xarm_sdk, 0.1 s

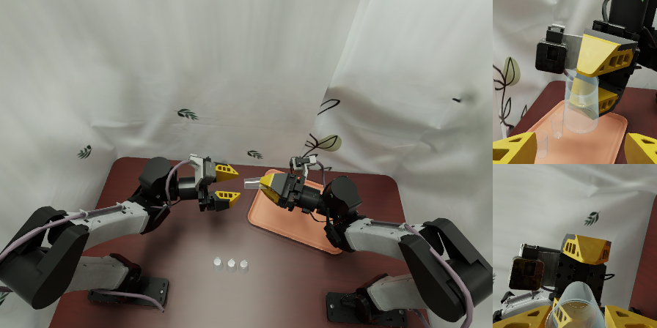R 234 -25 228, 25 97 6, 19 2 -98, 30. L 225 50 225, 17 -98 -2, -98 -17 2, 52. Camera -138 4 871, 55 3 -83, 8 -100 2
right.set_servo_cartesian([234.3, -24.9, 227.9, -86.3, -10.1, -15.4])
right.set_gripper_position(274)
left.set_servo_cartesian([225.4, 49.6, 224.6, 131.2, -88.5, -31.2])
left.set_gripper_position(466)

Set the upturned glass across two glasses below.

right.set_servo_cartesian([234.3, -24.4, 228.0, -86.2, -10.0, -15.4])
right.set_gripper_position(260)
left.set_servo_cartesian([226.5, 48.4, 229.2, 132.3, -89.1, -32.3])
left.set_gripper_position(468)
